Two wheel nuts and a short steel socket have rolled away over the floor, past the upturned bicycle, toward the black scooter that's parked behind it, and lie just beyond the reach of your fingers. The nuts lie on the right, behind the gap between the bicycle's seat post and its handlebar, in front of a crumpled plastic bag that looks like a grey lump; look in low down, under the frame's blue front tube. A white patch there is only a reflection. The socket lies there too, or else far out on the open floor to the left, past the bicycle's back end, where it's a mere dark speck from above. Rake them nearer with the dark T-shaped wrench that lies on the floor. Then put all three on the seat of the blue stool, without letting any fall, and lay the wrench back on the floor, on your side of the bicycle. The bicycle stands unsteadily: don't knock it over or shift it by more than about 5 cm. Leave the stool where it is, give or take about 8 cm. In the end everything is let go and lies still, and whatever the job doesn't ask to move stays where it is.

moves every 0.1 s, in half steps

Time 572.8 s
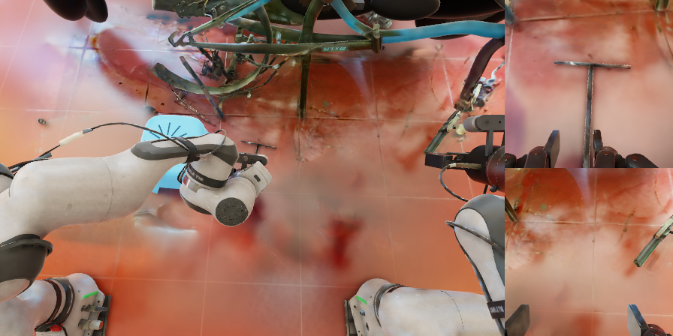C571 R611665316500588547600500499089e596615166 L493731333508583555599500486035e400606266

L459398556490492503500
L455402555488492503500
L443410557488492501500
L437414560488492501500
L425428559488492501500
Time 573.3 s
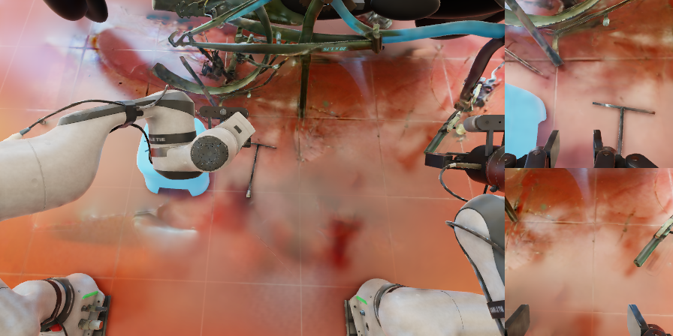C571 R611665316500588547600500499089e596615166 L478707350503587548600500494035e386597262

L422436556488490501500
L412448557490490501500
L403460557490490501500
L395474557489490499500
L392482553489490499500
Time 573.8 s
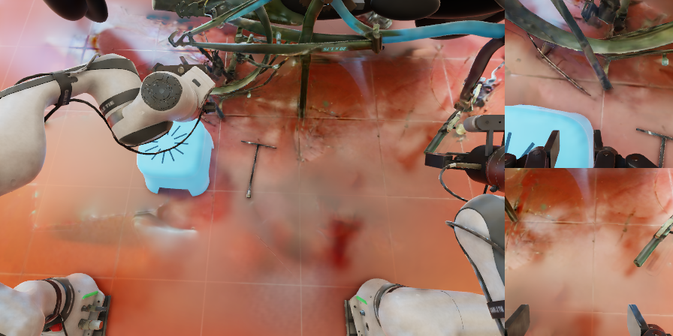C571 R611665316500588547600500499089e596615166 L452695366498591541600500505035e376593259

L388496546489490499500
L385502541489492499500
L381512536491492498500
L381514534493492498500
L381520527495492497500
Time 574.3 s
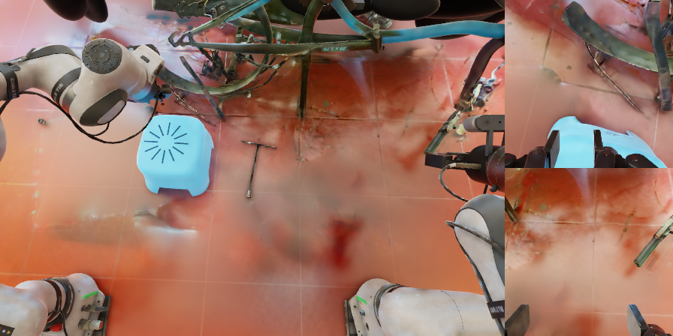C571 R611665316500588547600500499089e596615166 L420697376494594534599501515035e369592258

L380524524495492497500
L379532520495494497500
L381534519495494497500
L380536517495494497500
L382538517495494497500
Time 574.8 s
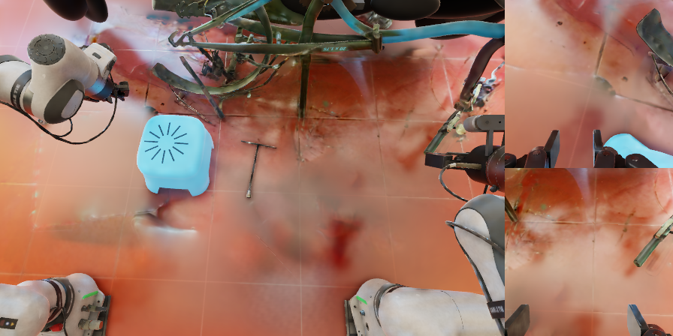C571 R611665316500588547600500499089e596615166 L387705381493595529597500522035e364591259

L384544514495494497500
L382546515497496497500
L381548513498496499500
L381548511498494499500
L385548510498494499500
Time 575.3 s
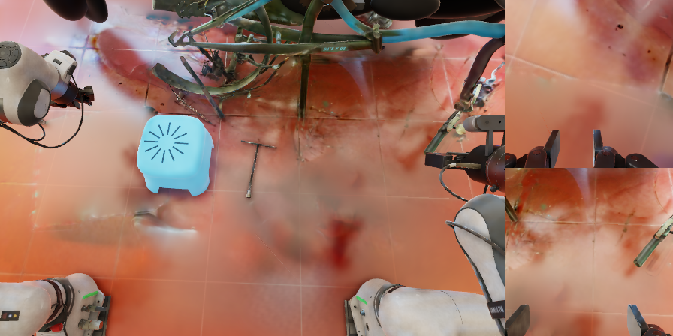C571 R611665316500588547600500499089e596615166 L354717383492596525596501529035e358594266

L385548510497496497500
L380550509497496497500
L381550511498494499500
L381552513499494498500
L383550512498496499500
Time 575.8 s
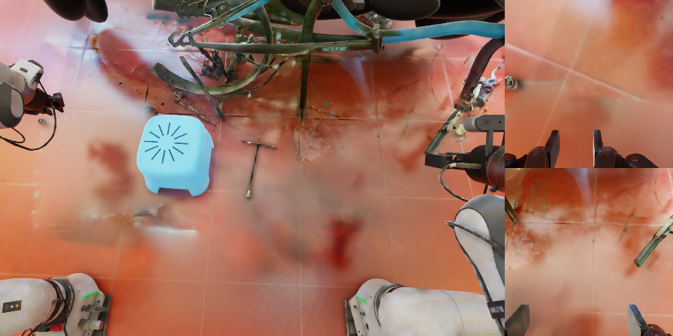C571 R611665316500588547600500499089e596615166 L322730384492597522594500534035e350600276

L385548510497496497505
L389546511498496499505
L412538511499496498500
L426534511499496498500
L451522509
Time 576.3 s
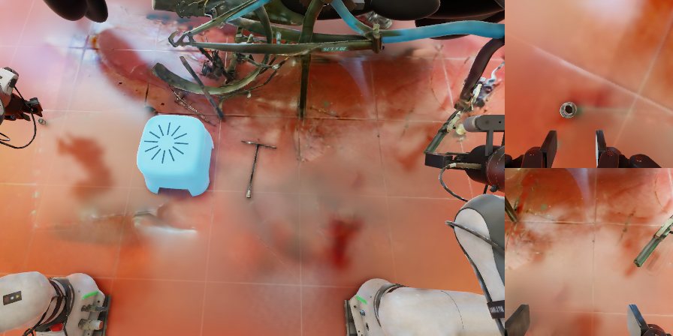C571 R611665316500588547600500499089e596615166 L297740385491598520592500538040e340608284

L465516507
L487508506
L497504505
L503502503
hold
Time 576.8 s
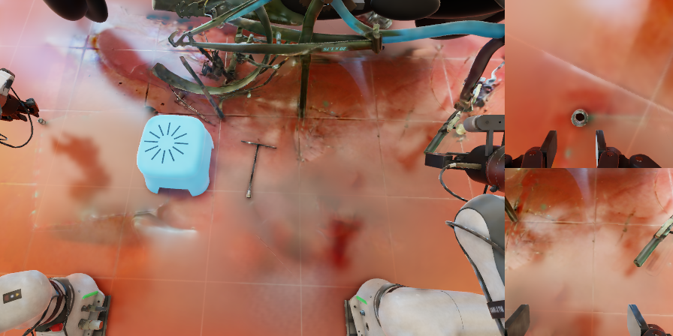C571 R611665316500588547600500499089e596615166 L294742386492598520592500538040e338610286

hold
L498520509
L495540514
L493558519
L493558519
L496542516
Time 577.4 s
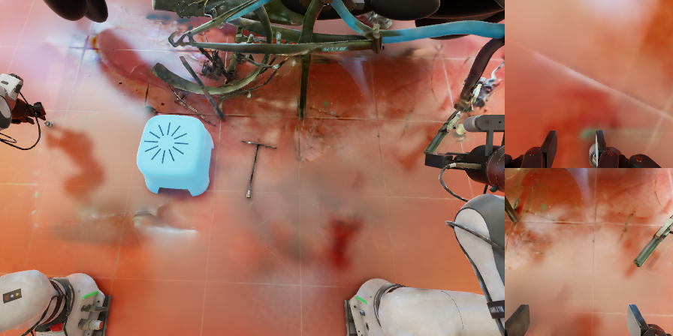C571 R611665316500588547600500499089e596615166 L293753388492598520592500538040e336617292

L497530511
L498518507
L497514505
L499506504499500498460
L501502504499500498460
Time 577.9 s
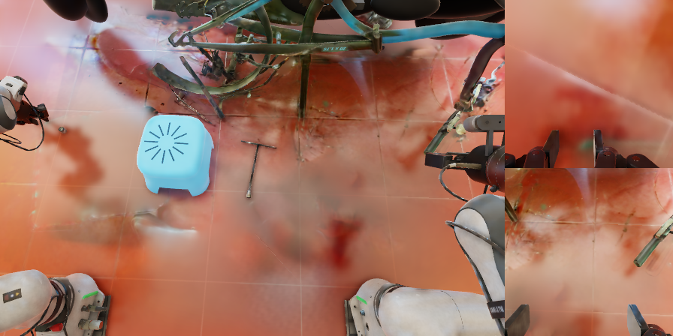C571 R611665316500588547600500499089e596615166 L293757390492598519592500538031e334620294

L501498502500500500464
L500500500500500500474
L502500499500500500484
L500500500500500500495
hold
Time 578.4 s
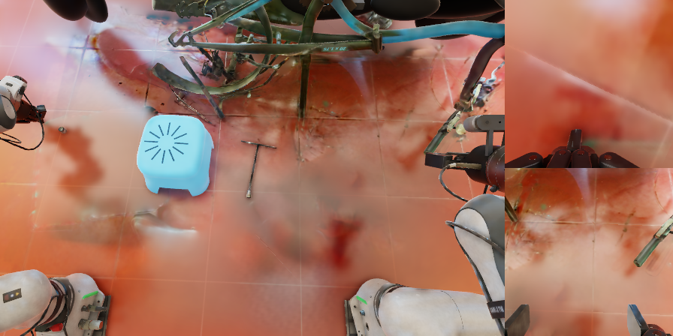C571 R611665316500588547600500499089e596615166 L293757390492598519592500538000e335620293

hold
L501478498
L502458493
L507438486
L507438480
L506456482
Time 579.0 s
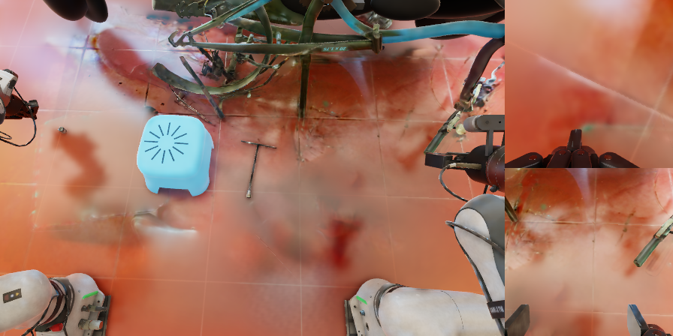C571 R611665316500588547600500499089e596615166 L294745388493598520592499538000e337613289

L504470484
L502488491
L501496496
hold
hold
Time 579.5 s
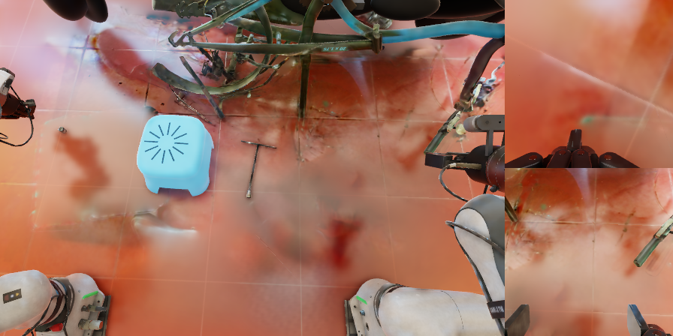C571 R611665316500588547600500499089e596615166 L294742386493598520592499538000e338610286

L518502491500502500514
L539500483500506500508
L571498471500510500520
L586496465500512500512
L581498464502510499522
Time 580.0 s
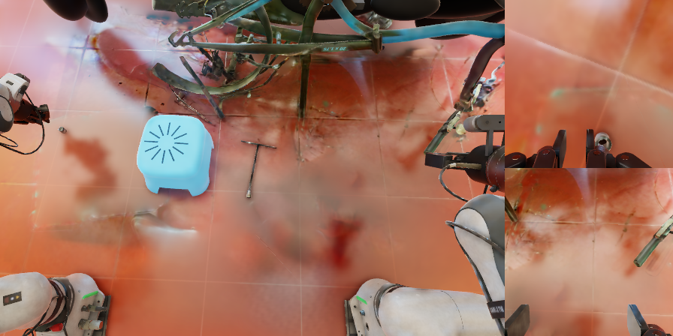C571 R611665316500588547600500499089e596615166 L309742381494598519595499531023e342606283

L567498470502508501513
L544498478501506502516
L533496485500504500507
L515498494500502500505
L503500497
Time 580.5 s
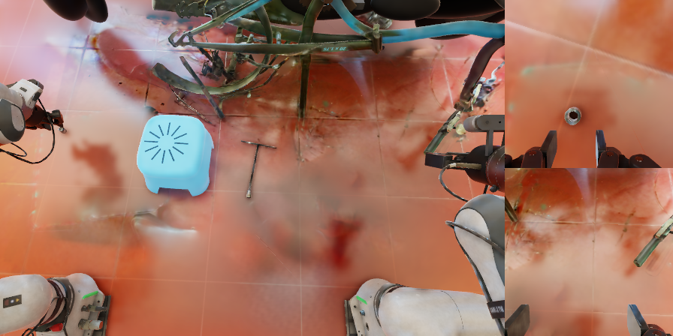C571 R611665316500588547600500499089e596615166 L318742376495598520596500527040e346603280

hold
hold
L492518508
L485536514
L482556519500498500500
L484558519
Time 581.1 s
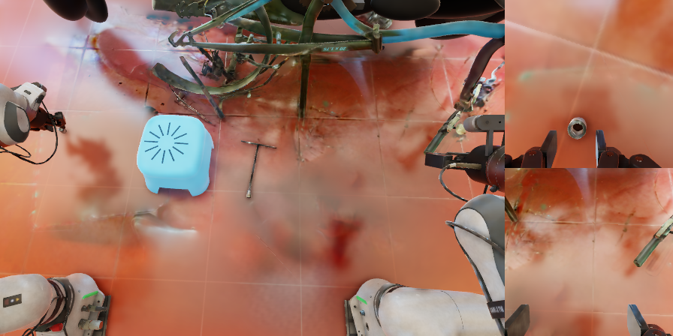C571 R611665316500588547600500499089e596615166 L316750379494598520596500527040e344607285

L493542514
L497528511
L500516506
L499514504
L501508502502500499460
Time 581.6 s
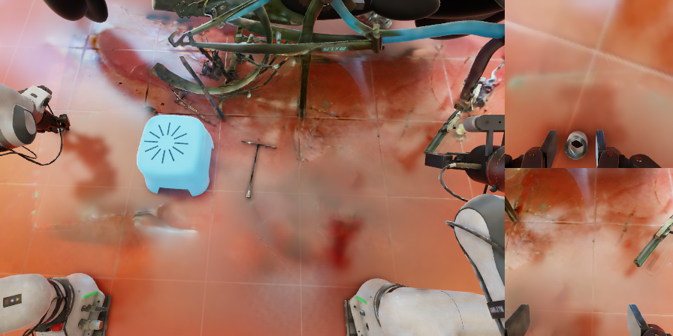C571 R611665316500588547600500499089e596615166 L315757380494598520596500528038e343612289

L501502502502500499460
L502498501501500498464
L502498499499500498474
L500498500499500498480
L500498500500500500480
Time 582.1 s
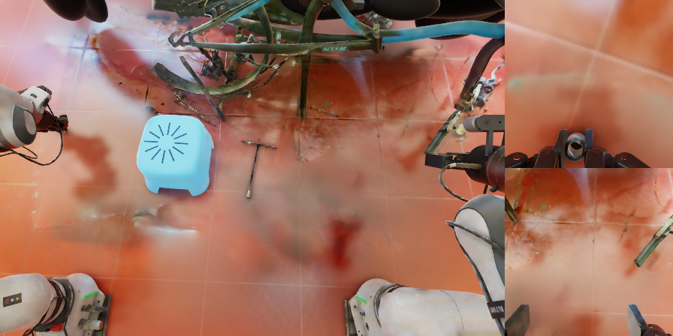C571 R611665316500588547600500499089e596615166 L315757380495598520596499528020e342612289

L500500500500500500480
hold
L501480498
L502458493
L505440486
L505438480
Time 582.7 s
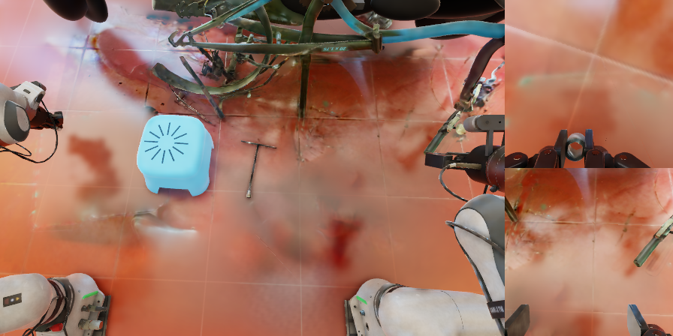C571 R611665316500588547600500499089e596615166 L315748379495598521596499528020e344607284

L506456482
L504468484
L500488494
hold
hold
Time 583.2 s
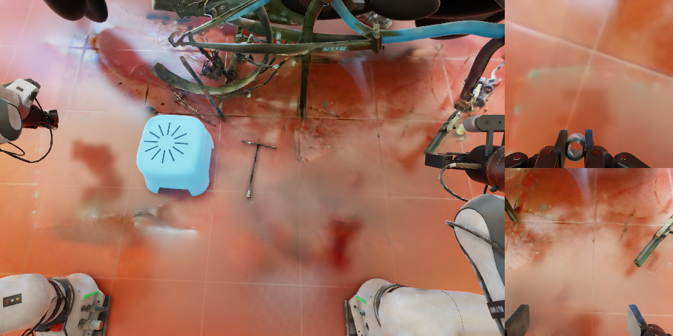C571 R611665316500588547600500499089e596615166 L316742377495598520596499528020e345603279

hold
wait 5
L525494500
L548486500
L588470497502504501490
L604460493502506501490
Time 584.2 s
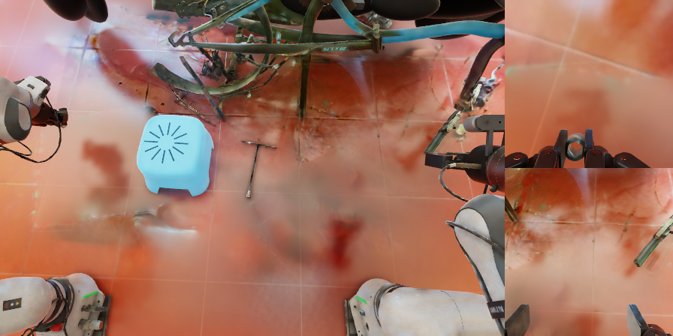C571 R611665316500588547600500499089e596615166 L329739378495598521597500526020e350600277

L617450488502508501490
L616446486502508501490
L611440483502510501490
L610438479502512501490
L605432476500512500490
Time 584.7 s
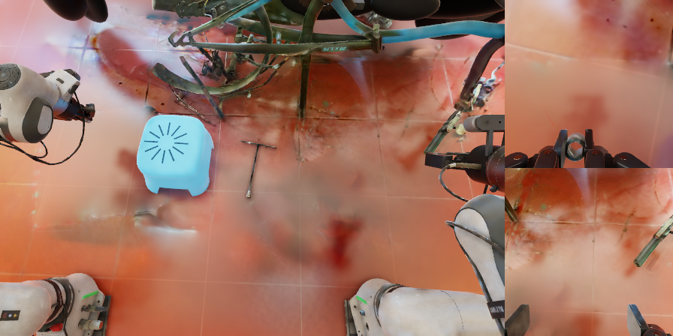C571 R611665316500588547600500499089e596615166 L359724374496597524599500516020e359593263

L601428475500514500490
L596424472500516500490
L594426471500518500490
L597432466500518500490
L598436466499520498490
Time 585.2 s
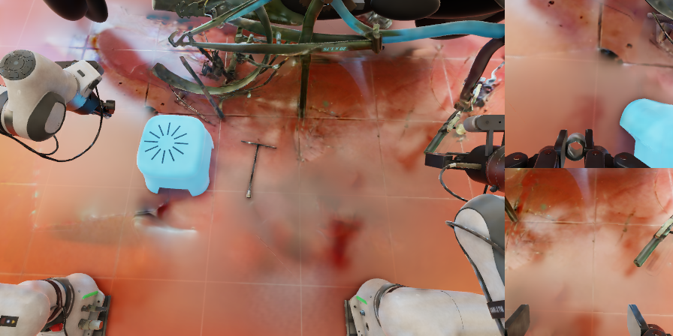C571 R611665316500588547600500499089e596615166 L383706369499597525600500502020e362588249

L602448465498520499490
L606458464498522499490
L608474463496522501490
L607486459496522501490
L592500465496520501490
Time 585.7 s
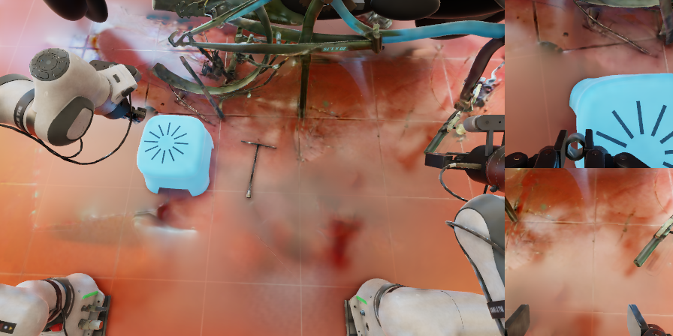C571 R611665316500588547600500499089e596615166 L413697358504597523598500479020e365588243

L581508470496518499490
L557526481496512499490
L544534486498510499490
L524544496
L513550501
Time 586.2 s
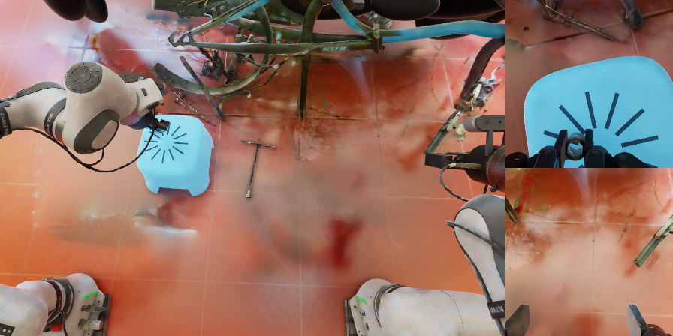C571 R611665316500588547600500499089e596615166 L426705354507598520595499470020e368589248

L501540504
L501526504
L499512502
L498508501
L498506501500500500516
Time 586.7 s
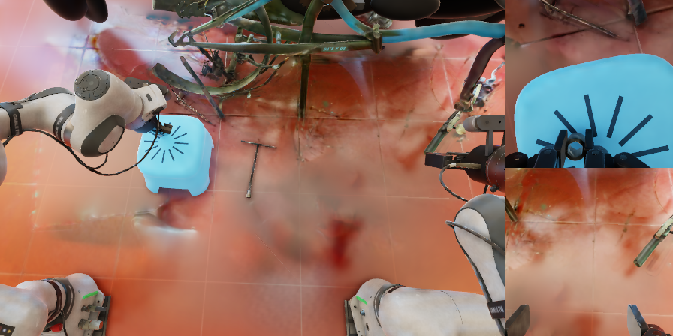C571 R611665316500588547600500499089e596615166 L426710354507598520595499470020e369590251

L498502501500500500516
L498500501501500502516
L498500501501500502507
hold
hold
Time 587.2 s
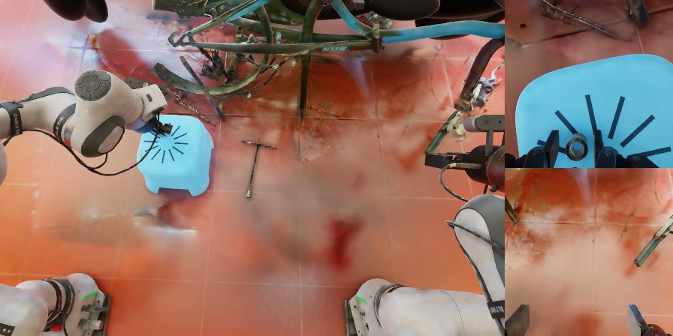C571 R611665316500588547600500499089e596614167 L426710355506598520596500470036e368589251

hold
R489514513496502501500 L500476500
R476530527494504500500 L498452501
R454554554489506499500 L473428499500496500500
R443566565488510501500 L449426495500494500500
R432574570484512502500 L410448497499490498500
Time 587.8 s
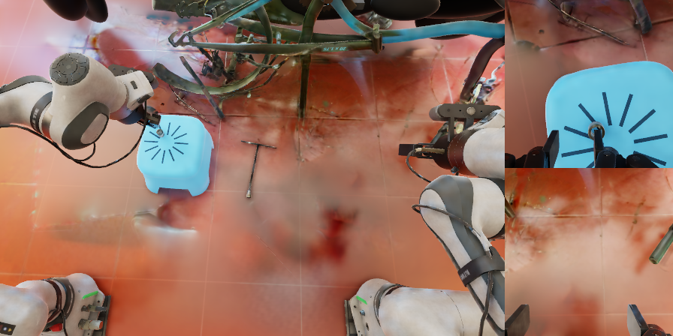C571 R601678325503592539600500493089e596602181 L418696355505598521597500474036e365588243

R425574569486510502500 L389466496498486499500
R416574564486510502500 L375478498500486500500
R415576560488512501500 L382474498500486500500
R411576555490512501500 L385472495500486500500
R406576552490512503500 L381474496500486500500
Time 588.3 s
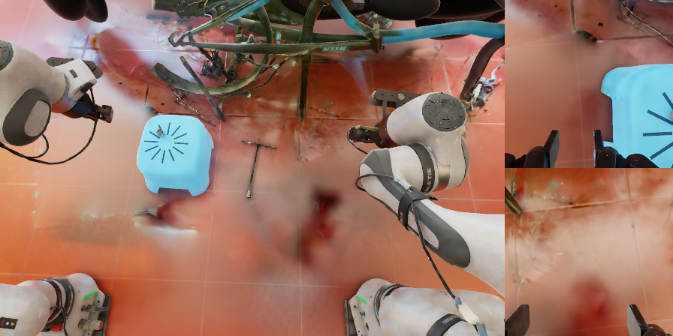C571 R582696339504596528599500484089e593588211 L390690355503598521599500487036e360587232

R402576545492512502500 L380474499500486500500
R400572543494510500500 L380476499500486500500
R396570536496510499500 L380474499500484500500
R394570530494510502500 L382474498500484500500
R391570525496510501500 L388474499500486500500
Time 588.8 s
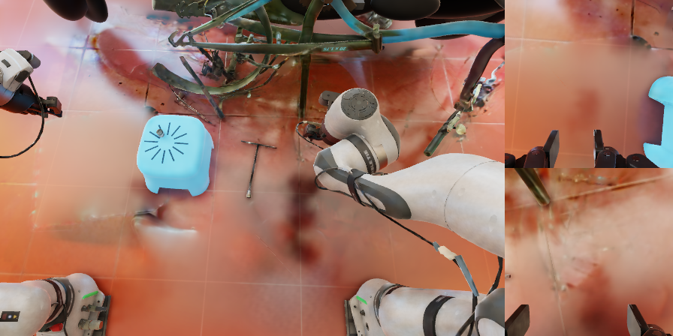C571 R552717348505598521597500474089e587589243 L356683356500598521600499503036e357587226

R386570522498510501500 L392474500500488500500
R384566514501510498500 L409480499500490500500
R385564510504510499500 L425484499500492500500
R386560501507508496495 L451490501500494500500
R389560494511506495495 L463494502
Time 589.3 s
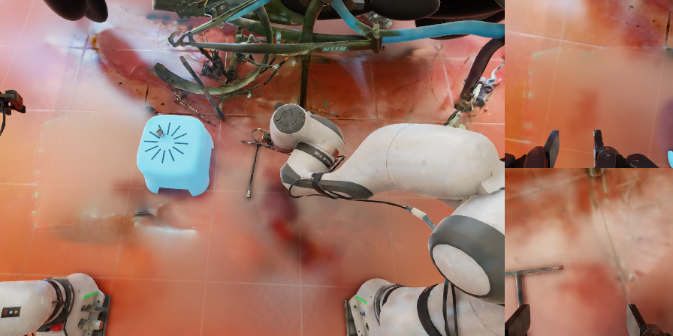C571 R521734349507597523594500467086e580597265 L336678356498598522599499512036e356587226

R403550484517504493491 L484496500
R415542477519502493494 L494500500
R433530466525498491488
R440524460527496491492
R454514450532496489485
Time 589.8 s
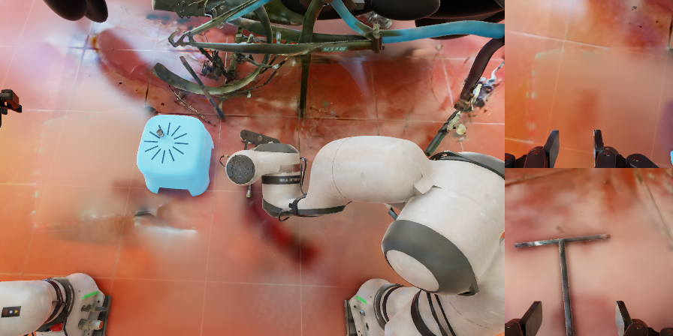C571 R502743339514590541595500468069e566603268 L334678356498598521599499512036e355587226

R463510446534494489491
R475500438537490490483
R484496434537490490490
R495490443535492491484
R497490449531492494492
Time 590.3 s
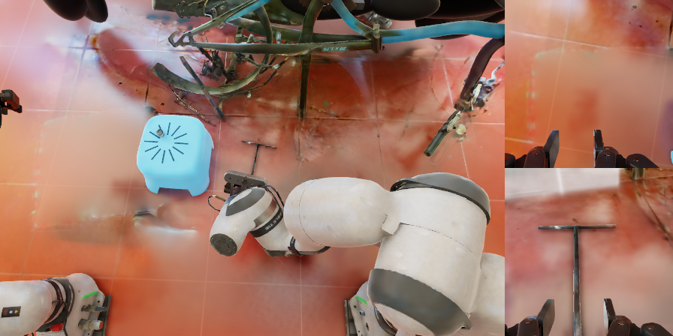C571 R496742324517571568597500476046e557603259 L334678356498598521599499512036e355587226

R495516474522494496488
R495542495514494498494
R491552515506498498494
R490544517
R492516510
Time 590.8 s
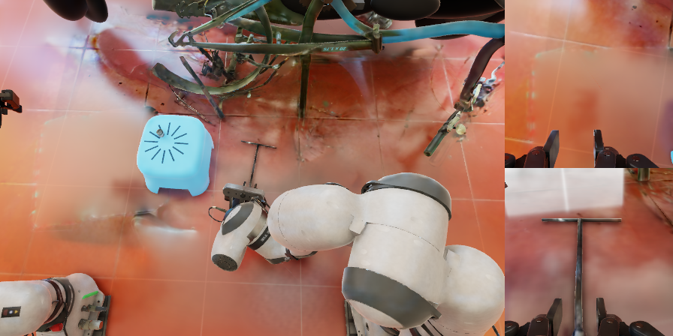C571 R495751323516565574598500479035e550609260 L334678356498598521599499512036e355587226

R497504503
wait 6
R499504502
R500510506500496500500
R500512508
R500516508500498500495
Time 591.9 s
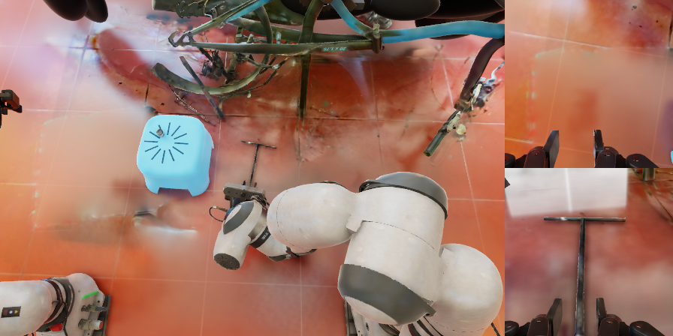C571 R495752324515564575598500481035e549610261 L334678356498598521599499512036e355587226

R498514509500498500495
R498512507
R499512504
R497510503
R497512503
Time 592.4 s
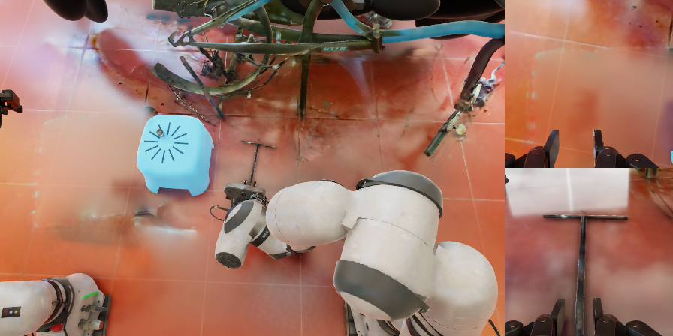C571 R495754325514564575598500481030e548611262 L334678356498598521599499512036e355587226

R499512502
R499510502
R498508501
R496508501
R498508501
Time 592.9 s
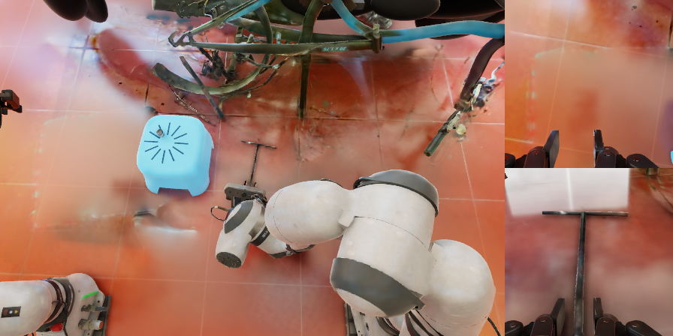C571 R495756325514564575598500481030e547612263 L334678356498598521599499512036e355587226

R496508501
R498510501
R498510501
R498512501
R498514501
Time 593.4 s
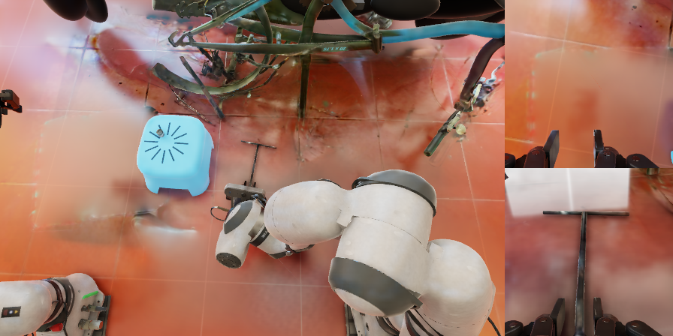C571 R495756326514564576598500482030e547613263 L334678356498598521599499512036e355587226

R498516501
R500500500
R500500500500500500500
hold
hold
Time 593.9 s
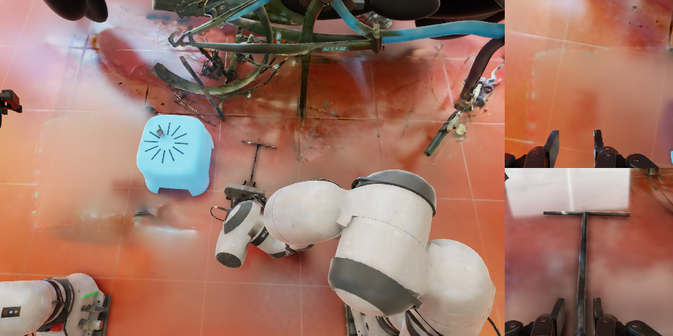C571 R495756326514564576598500482030e547613263 L334678356498598521599499512036e355587226

hold
hold
R500500500500500500469
R500500500500500500469
R500500500500500500472
R500502500500500500482
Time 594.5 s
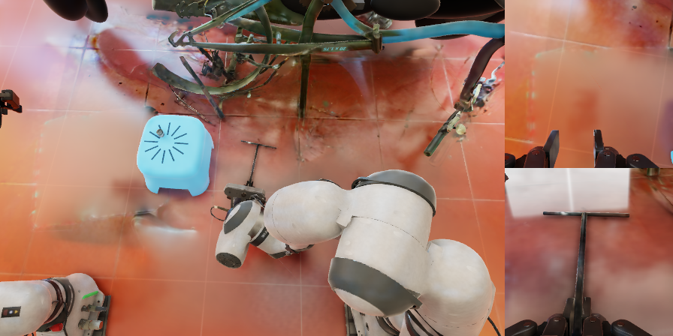C571 R495756326514564576598500482012e547612263 L334678356498598521599499512036e355587226

R500502500500500500488
R500502500500500500488
R500502500500500500488
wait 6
R500500500
hold
hold
hold
R502482499
R506466498
R510444497
R512434497
R510450497
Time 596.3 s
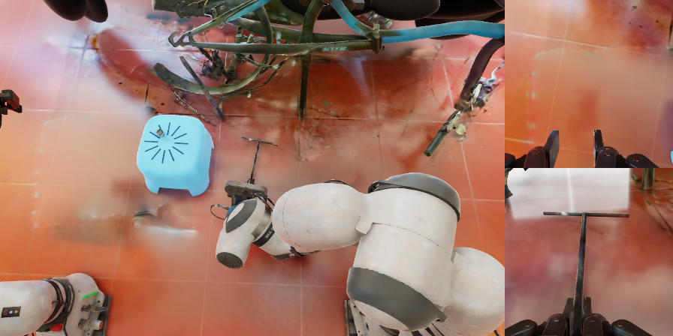C571 R496747326514564576598501482012e552607260 L334678356498598521599499512036e355587226

R506464498
R504482499
R502488499
R502494499
R502494499
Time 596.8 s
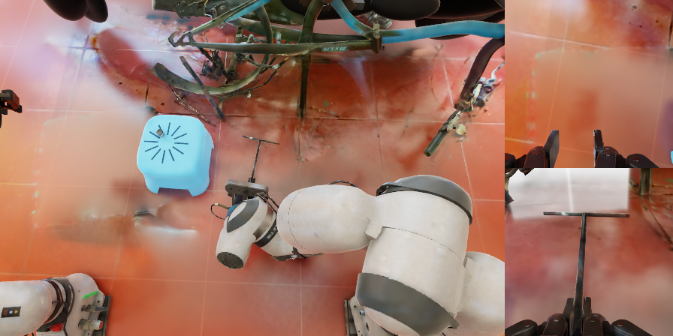C571 R497745325514564576598500482012e554605258 L334678356498598521599499512036e355587226

R501492502
R501494502
R502496499
hold
hold
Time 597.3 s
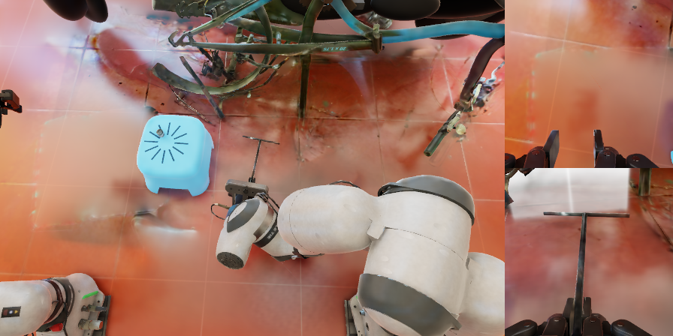C571 R497744325514564576598500482012e554604258 L334678356498598521599499512036e355587226

hold
hold
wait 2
R511484503496502501490
R524470506490506503490
R547444512482508503490
